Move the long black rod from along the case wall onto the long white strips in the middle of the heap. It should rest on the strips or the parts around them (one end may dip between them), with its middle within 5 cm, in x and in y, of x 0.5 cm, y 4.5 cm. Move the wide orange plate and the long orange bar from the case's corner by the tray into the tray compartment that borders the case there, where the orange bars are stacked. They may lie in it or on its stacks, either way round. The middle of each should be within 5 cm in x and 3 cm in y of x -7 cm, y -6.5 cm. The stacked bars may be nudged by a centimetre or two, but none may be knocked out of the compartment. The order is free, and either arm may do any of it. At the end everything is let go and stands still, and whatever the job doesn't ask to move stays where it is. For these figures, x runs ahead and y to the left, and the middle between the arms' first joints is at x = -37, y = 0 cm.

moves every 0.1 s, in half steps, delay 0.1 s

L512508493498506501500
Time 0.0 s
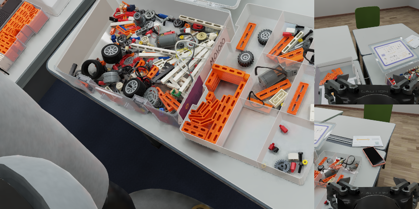C557 R529634305526558577596497471101e440603192 L364597407566557549559502419101e292559283

L523516484498512501500
L542530471496524500500
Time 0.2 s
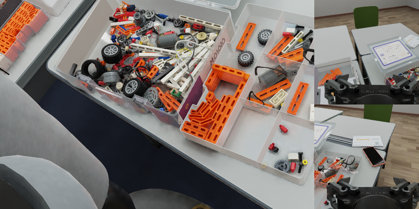C557 R529634305526558577596497471101e440603192 L368599405569558544553502415101e291559285

L555540461494530501500e485458541
L567550454491536504500e480452561
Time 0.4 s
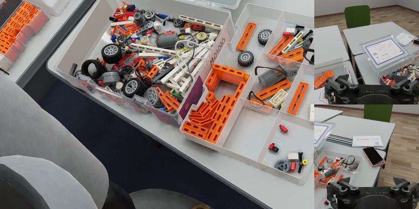C557 R529634305526558577596497471101e440603192 L372602402572558537546500411101e290556289

L577558446490540507500
L580558444491542508500
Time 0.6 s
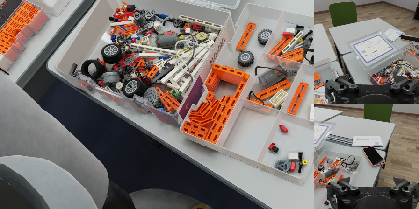C557 R529634305526558577596497471101e440603192 L380608397575561525532498405101e288552296

L580558442489542509500
L582558441489544511460
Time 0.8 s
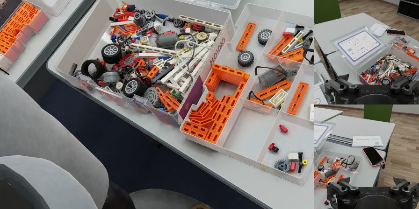C557 R529634305526558577596497471101e440603192 L391615389576565508514495401097e287550308

L582558441491542515460
L580558442494542516460
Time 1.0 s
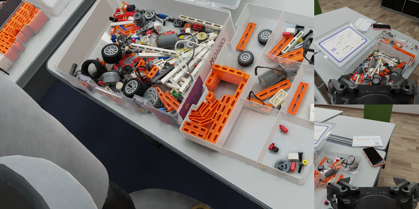C557 R529634305526558577596497471101e440603192 L399621384572569495500493400067e288549321

L582558441494542518460
L582558441493540520462
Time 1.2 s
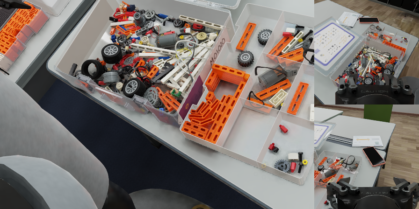C557 R529634305526558577596497471101e440603192 L405625380568572486489491401050e290548332

L581556439496540521474
L579556440499540522488
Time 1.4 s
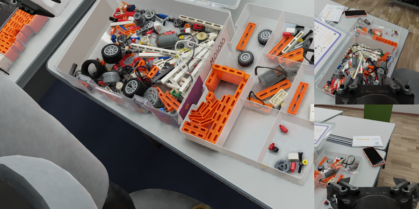C557 R529634305526558577596497471101e440603192 L413631374559577476476489404026e295548347

L578556443499538524500
L575556446504536524500
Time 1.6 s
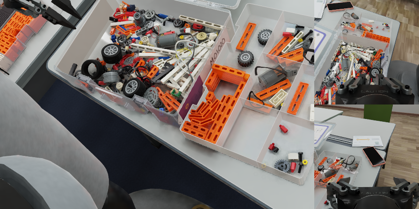C557 R529634305526558577596497471101e440603192 L422637368549581468464486408023e305547362

L573556447507536525500
L573556447507536527500
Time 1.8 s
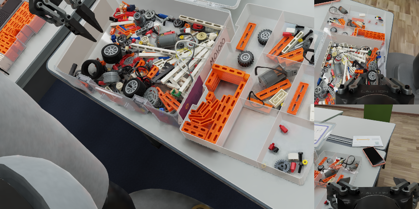C557 R529634305526558577596497471101e440603192 L431644361533587464451484414023e321548379

L573556452509536527500
L570552455511534526500e693470592
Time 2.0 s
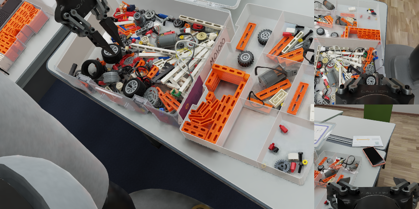C557 R529634305526558577596497471101e440603192 L439649355521591464442481420023e340547390

L567550458513530525500e716432569
L551542472516526522500
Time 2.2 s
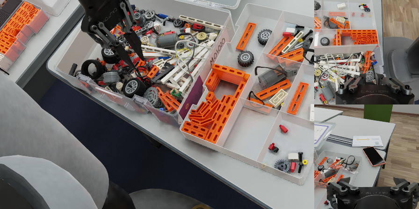C557 R529634305526558577596497471101e440603192 L444652352512593465437480425023e355543395

L539538479514520518500
L527526486509512511500e617460498
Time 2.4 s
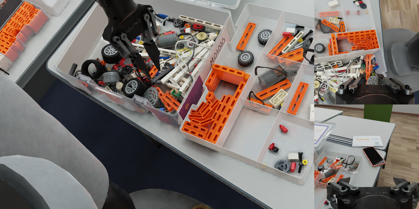C557 R529634305526558577596497471101e440603192 L448656348503595469433479429023e372538397

L519516494508508508500e584464493
L508510503504504505500
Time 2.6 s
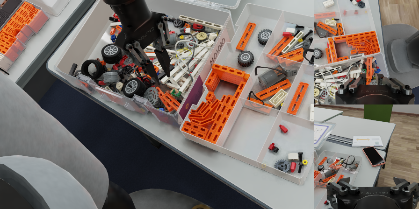C557 R529634305526558577596497471101e440603192 L450658347500596471431479430023e380534396

L503504503
L498502505
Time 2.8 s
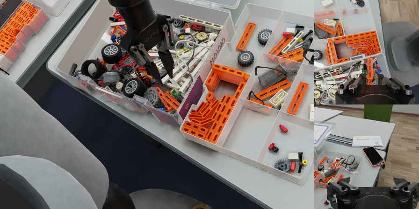C557 R529634305526558577596497471101e440603192 L451658347499596472431479431023e383533396

hold
hold
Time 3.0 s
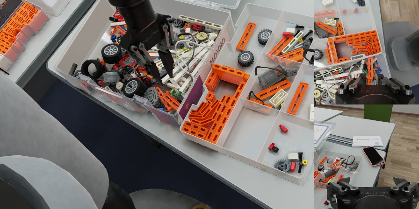C557 R529634305526558577596497471101e440603192 L451658348499596472431479431023e383534396

L502512495
L503526488500502500500
L504542479500506500500e550500494
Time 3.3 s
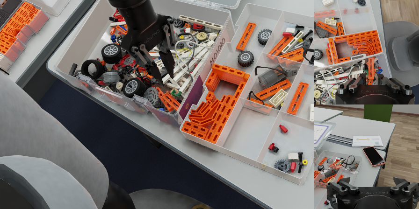C557 R529634305526558577596497471101e440603192 L451660346499596472430479431023e385534396

L508550477500506500500e563498490
L503546481
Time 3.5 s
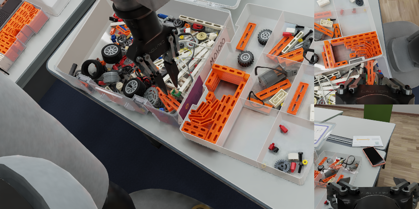C557 R529634305526558577596497471101e440603192 L452665344499596472429479433023e390535395

L500540485501502502500
L500530489e539494490
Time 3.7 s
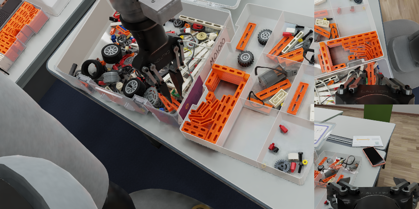C557 R529634305526558577596497471101e440603192 L452670342498596472428479434023e395536394

L501524493e540484487
L498518501
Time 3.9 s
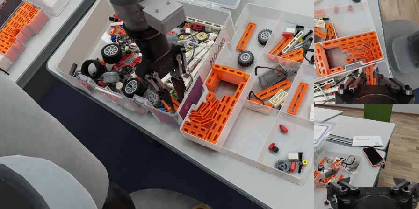C557 R529634305526558577596497471101e440603192 L452672341498596472428479434023e398535394

L497518499
L499512498500500500477e519492494
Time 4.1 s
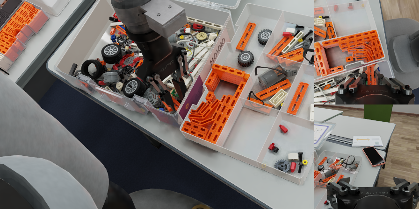C557 R529634305526558577596497471101e440603192 L452673341498596472428479434023e399535393

L499506498500500500477e522484491
L502500504502500499486
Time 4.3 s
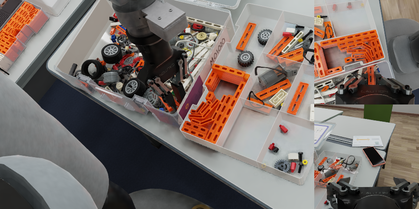C557 R529634305526558577596497471101e440603192 L452674341498596472428479434015e401535393

L499502503500500500486
L500500500500500500486
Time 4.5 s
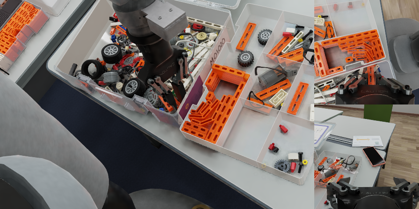C557 R529634305526558577596497471101e440603192 L452674341498596472428479434015e402534392

hold
L497482503500502496490
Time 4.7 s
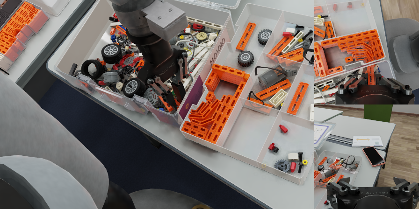C557 R529634305526558577596497471101e440603192 L452674341498596472428479434015e401533392

L495464504499506494490
L491434504497510488490
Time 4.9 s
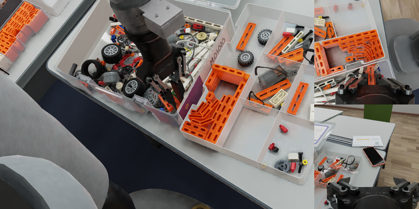C557 R529634305526558577596497471101e440603192 L452670342500596472427481435015e399530392

L486416504497512484490
L508422488498514479490
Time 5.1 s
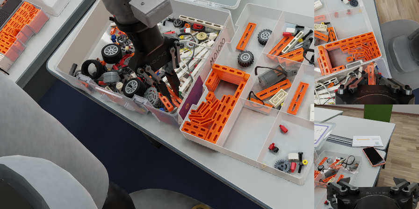C557 R529634305526558577596497471101e440603192 L452660343506596472422487439015e392523392

L527436462495516478490e480456489
L557466441495516478490e521490493
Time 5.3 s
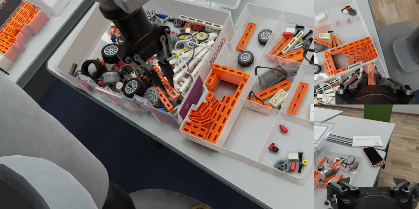C557 R529634305526558577596497471101e440603192 L454655340511595470419491442015e391520392

L576492433498516481490
L561528439496512486490
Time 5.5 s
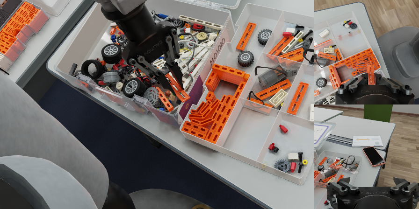C557 R529634305526558577596497471101e440603192 L461655334515594469415496447015e394521391

L548550460498508490490e540568507
L521562482e522572510
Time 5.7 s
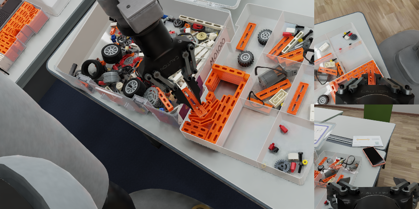C557 R529634305526558577596497471101e440603192 L466661329518593468413499450015e399529392

L510558493
L503542503
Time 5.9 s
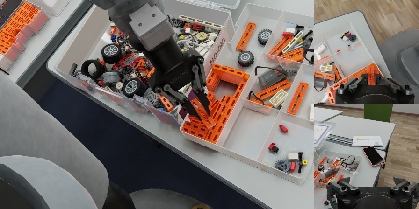C557 R529634305526558577596497471101e440603192 L467666329518593468413500450015e401534392

L500530500
L503512501e493522505
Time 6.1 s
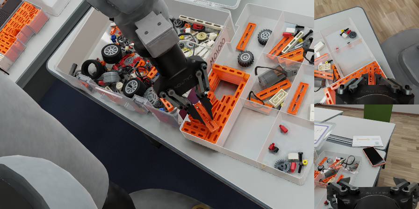C557 R529634305526558577596497471101e440603192 L467668329518593468413500450015e401536393

L500506500e491516504
hold
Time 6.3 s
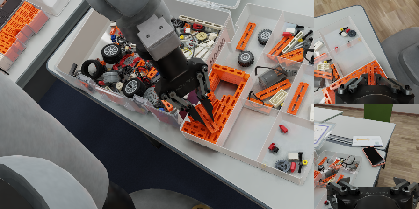C557 R529634305526558577596497471101e440603192 L467669329518593468413500450015e401537393

hold
hold
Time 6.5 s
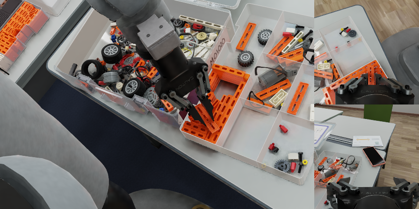C557 R529634305526558577596497471101e440603192 L467669329518593468413500450015e400537393

hold
L502498499499500498514
L502496499499500498512
L499498498500500500509
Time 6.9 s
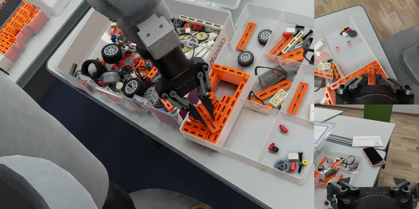C557 R529634305526558577596497471101e440603192 L468669329519593468414500450023e400537393

hold
hold
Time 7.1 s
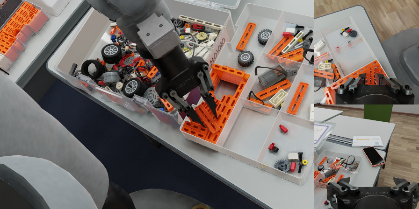C557 R529634305526558577596497471101e440603192 L468669329519593468414500450025e400537393

hold
L497484503
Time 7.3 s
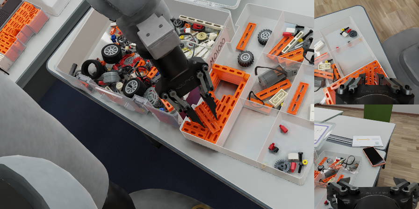C557 R529634305526558577596497471101e440603192 L467669329519593468413500450025e400537393

L495468509
L487446521
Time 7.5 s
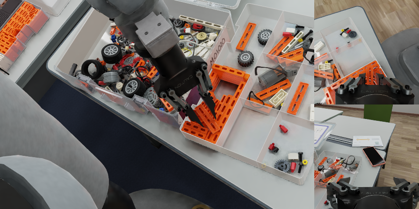C557 R529634305526558577596497471101e440603192 L467664331519593468413500450025e398533393

L481432526499496503500
L471446530498486510485
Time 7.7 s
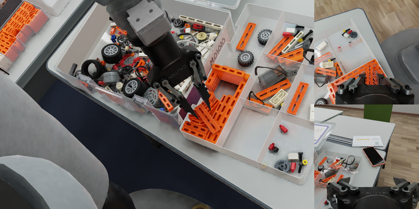C557 R529634305526558577596497471101e440603192 L465659333518593468414499449025e394530393

L461470530496478517485
L455490528495474519489
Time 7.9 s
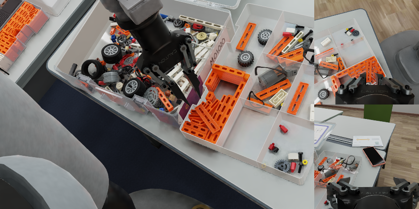C557 R529634305526558577596497471101e440603192 L462656336515593468418494442014e390526394

L458498529495472519500
L455504528496472521500e493472494
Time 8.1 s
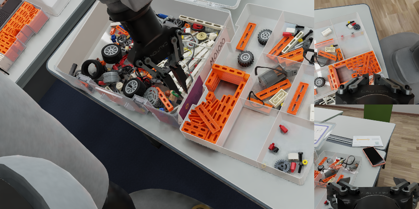C557 R529634305526558577596497471101e440603192 L456655339511594467427485433011e387524394

L458504529498472520500e503462488
L459506532498472520500
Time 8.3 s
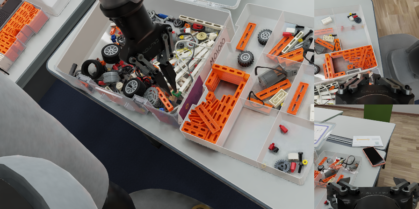C557 R529634305526558577596497471101e440603192 L452655341508594467436479426011e387522393

L457510531496472521500
L461516532497472519500e508480492
